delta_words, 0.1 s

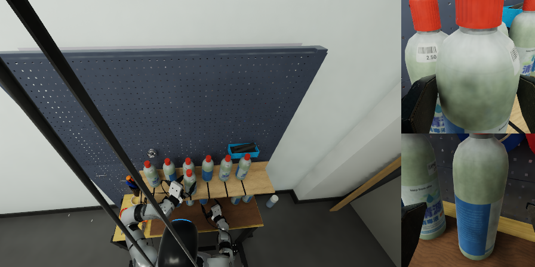R 57 1005 373, -47 9 88, 88 1 47, 81. L -47 671 351, 54 2 84, 84 1 -54, 58. Camera 1145, 1 72 70, 100 -1 0

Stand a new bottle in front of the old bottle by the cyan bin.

R left 8 up 1 away 20 tipaway 0 open 1 L left 1 down 2 near 2 cw 3 close 41
